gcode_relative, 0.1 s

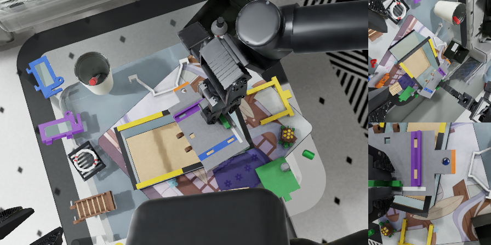R 327 -138 181, -12 0 -99, 20 -98 -2, 11. L 225 257 265, 34 -78 -52, -63 -60 49, 82. Camera 130 16 1174, 20 -7 -98, -33 -94 0

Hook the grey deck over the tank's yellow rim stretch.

T1 G91 G1 X-0.7 Y5.2 Z-0.1 A0.4 B0.2 C4.1 S0.0
